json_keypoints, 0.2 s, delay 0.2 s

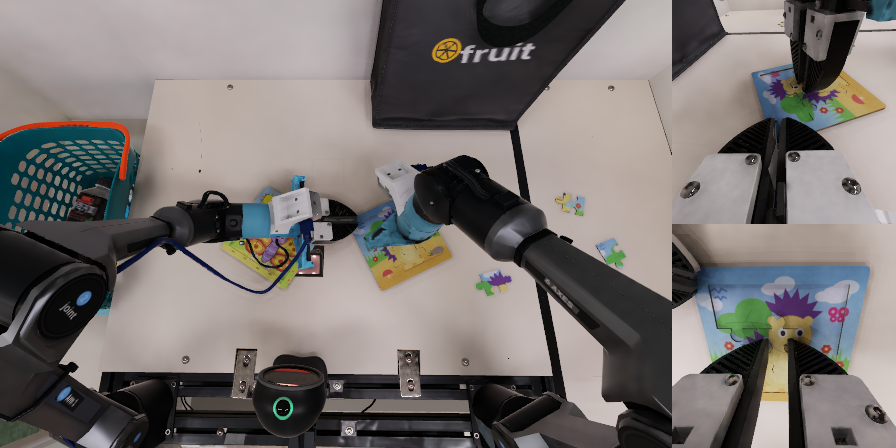R 283 -140 18, 2 5 -100, 43 -90 -4, 17. L 311 -46 20, 12 -91 -39, -99 -12 -2, 4. Camera 143 -26 585, 28 1 -96, 1 -100 -1
{"right": {"points": [280.6, -145.7, 138.0, 274.9, -123.2, 18.8, 291.0, -156.6, 17.5]}, "left": {"points": [296.4, 63.8, 67.1, 298.9, -47.0, 19.6, 322.5, -44.2, 20.1]}}

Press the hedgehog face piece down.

{"right": {"points": [283.2, -167.4, 159.4, 276.0, -127.2, 41.0, 297.6, -195.5, 38.2]}, "left": {"points": [292.2, 70.9, 49.7, 294.5, -35.4, -7.2, 317.7, -32.3, -7.2]}}
